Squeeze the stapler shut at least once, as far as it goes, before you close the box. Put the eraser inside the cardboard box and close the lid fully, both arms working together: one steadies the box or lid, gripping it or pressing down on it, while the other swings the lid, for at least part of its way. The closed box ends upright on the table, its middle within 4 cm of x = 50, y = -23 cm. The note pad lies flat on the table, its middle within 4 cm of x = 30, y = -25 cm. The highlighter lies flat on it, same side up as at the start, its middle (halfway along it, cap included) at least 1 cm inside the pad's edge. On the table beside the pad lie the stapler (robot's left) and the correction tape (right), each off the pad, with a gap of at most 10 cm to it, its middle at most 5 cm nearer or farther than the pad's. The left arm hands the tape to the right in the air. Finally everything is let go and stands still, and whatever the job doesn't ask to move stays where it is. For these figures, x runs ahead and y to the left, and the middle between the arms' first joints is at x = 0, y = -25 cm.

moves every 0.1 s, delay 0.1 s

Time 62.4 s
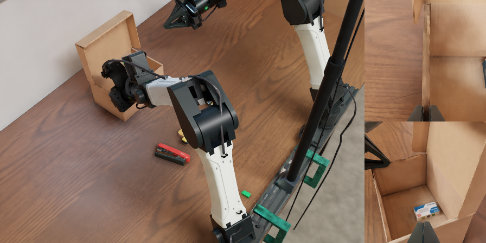C551 R484690496417529453451501587000 L445716450440563550564500577005

L498489500501529501496
L501489502501531501496
L503489503501533501496
L504489505502534501496
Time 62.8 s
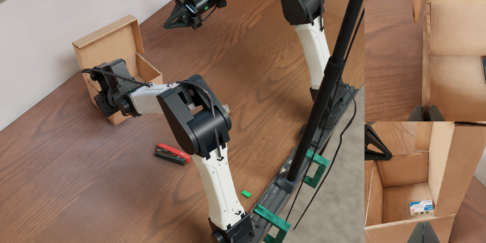C551 R484690496417529453451501587000 L439716446453564561579500561006

L505488508502534501496
L505488510503533502496
L508491513504526502496
L510494514505519502496
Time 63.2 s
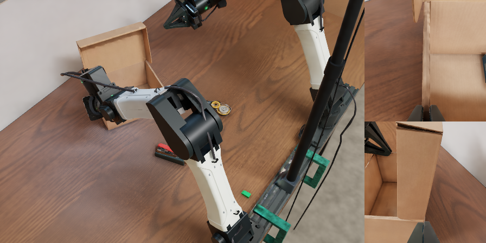C551 R484690496417529453451501587000 L436716444470566569591499540006

L511497514505513501496
L512499515504510501496
L511499513504508500496
L510500512503508500496
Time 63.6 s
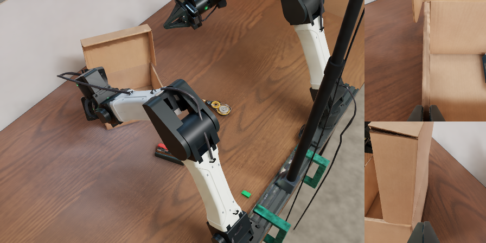C551 R484690496417529453451501587000 L437716445474564572594500534006

L510500511503507500496
L510499511503507500496
L510500511502507500496
L510500510502507500496
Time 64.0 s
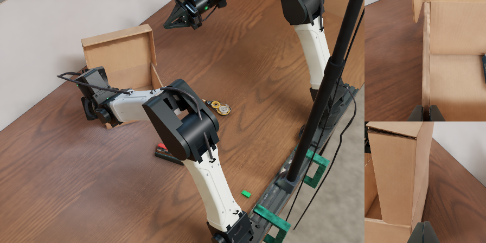C551 R484690496417529453451501587000 L437716445475563573595500533006

L509500509502506500496
L508500508501505499496
L507500506501503499496
L505499504
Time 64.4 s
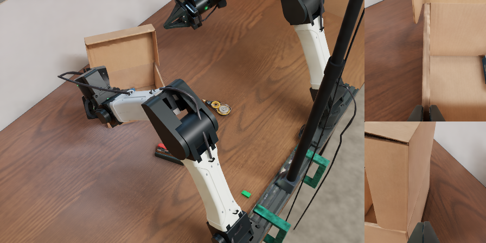C551 R484690496417529453451501587000 L438716446477562575596500529006

L504499503
L503499502
hold
hold
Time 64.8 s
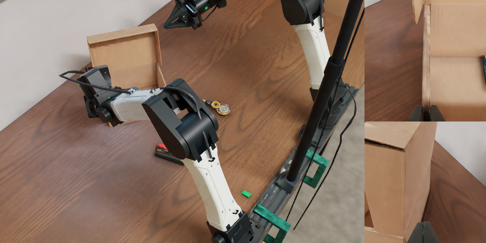C551 R484690496417529453451501587000 L439716447479562576596500527006

hold
R487500496
R474500491
R462499487
R454498480
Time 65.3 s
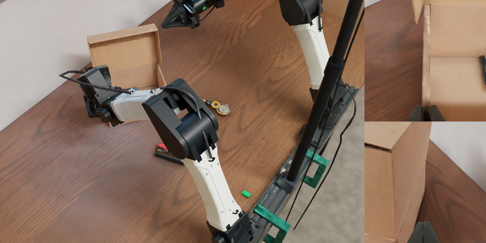C551 R482691497416529454452500588000 L439716448479562576596500527006

R454496475
R458495475
R475494475499501497500
R489493473500501497500
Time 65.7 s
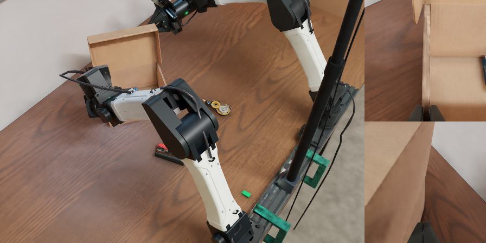C551 R469691491417529453451500587000 L439716448479562576596500527006

R498493472501501497500
R504491470502501498500
R506485468503501499500
R506479467504501500500
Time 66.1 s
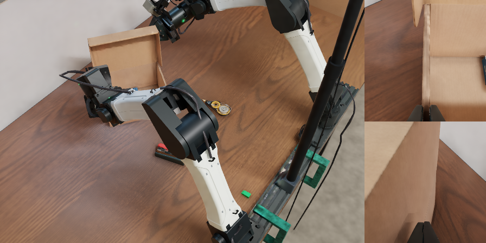C551 R467695485418534454452505588000 L439716448479562576596499527005

R503479475504501502500
R501481483503500503500
R501485488
R501486489
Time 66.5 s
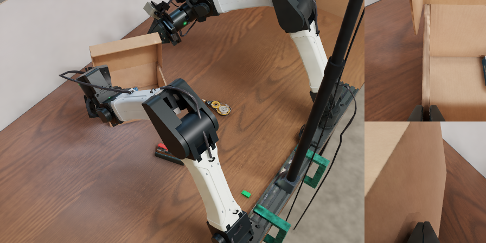C551 R468693479418536456453502588000 L439716448479562576596499528005

R501485489
R501485489
R500485490
R500489492
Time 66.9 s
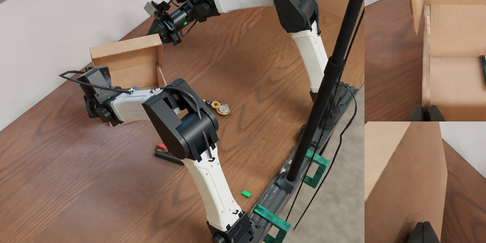C551 R468693479418536456454502589000 L439716448479562576596499528005

R500495496
hold
R500503500
R500502500
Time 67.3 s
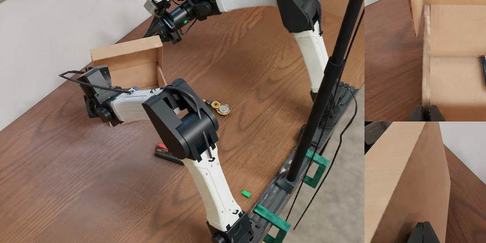C551 R468689477417535456453500588000 L439716448479562576596499528005

R500502500
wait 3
L500497500500500500520
L499495499500500500520
L498487499500500501514
L497480498
L498471493501500504500
